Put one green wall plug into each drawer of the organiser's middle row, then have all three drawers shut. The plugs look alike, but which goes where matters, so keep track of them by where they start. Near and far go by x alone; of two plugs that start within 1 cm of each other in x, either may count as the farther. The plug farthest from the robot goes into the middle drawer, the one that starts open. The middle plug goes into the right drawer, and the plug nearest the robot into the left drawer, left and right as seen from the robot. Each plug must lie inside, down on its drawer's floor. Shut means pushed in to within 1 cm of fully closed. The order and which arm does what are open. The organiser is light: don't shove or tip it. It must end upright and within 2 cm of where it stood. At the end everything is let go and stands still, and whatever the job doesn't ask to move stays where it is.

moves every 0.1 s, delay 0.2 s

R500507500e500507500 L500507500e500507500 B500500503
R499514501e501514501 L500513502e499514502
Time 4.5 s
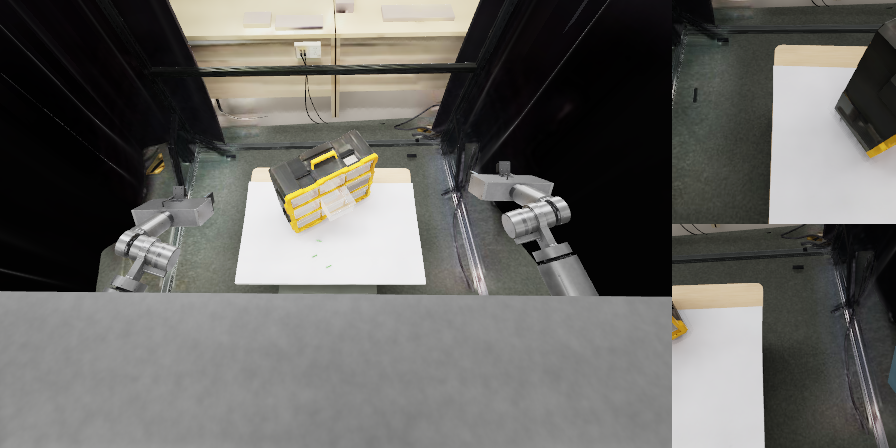C565 R605670365504568573600498496082e606632250 L402681354500567574600498502082e397636237 E500565

R500518501e501518501 L500517502e499518502
R500518500e500518500 L499517502e499518501
R499518500e500518500 L500517502e499518502
R499518501e500518500 L500518502e499518501
R500518501e500518501 L500518502e499518501
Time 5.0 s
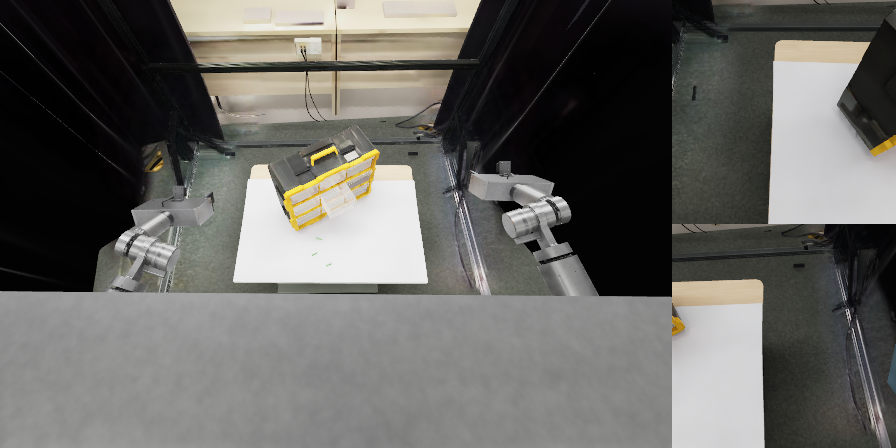C565 R604669361504568573600498496082e605630246 L401679350500567574600498502082e396633233 E500565

R500518500e500518500 L499517501e499518501
R500518500e501518500 L500517501e499518501
R500518500e501518500 L500518502e500518501
R500518501e500518501 L500518502e500518501
R499518501e500518501 L500517502e499518501
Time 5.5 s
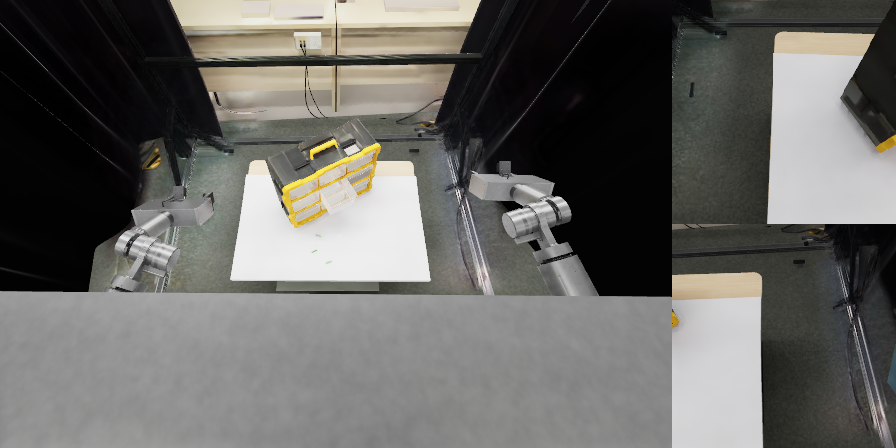C564 R606671367504568573600498496082e607632251 L403681355500567574600497502082e398635238 E500565

R499518500e500518500 L500517501e499518501
R500518500e500518500 L499518501e499518501
R500518501e501518501 L499518502e499518501
R500518501e501518501 L500517502e499518501
R500518500e500518500 L500517502e499518501
